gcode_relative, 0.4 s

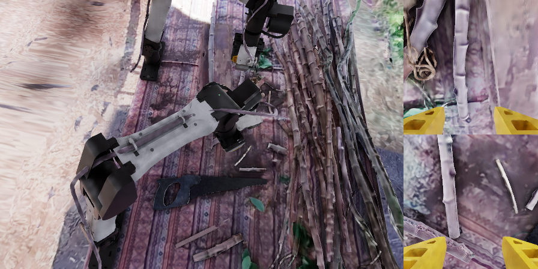R 331 -11 120, 21 11 -97, 54 -84 2, 46. L 364 294 103, -3 -10 -99, -100 7 3, 40. Camera 274 -247 729, -4 35 -93, 99 12 0

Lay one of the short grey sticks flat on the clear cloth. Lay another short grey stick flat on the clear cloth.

T1 G91 G1 X3.8 Y21.5 Z-11.4 A-0.3 B0.8 C1.5 S45.6
T2 G91 G1 X0.5 Y0.0 Z0.2 A0.0 B-0.1 C-0.2 S40.4
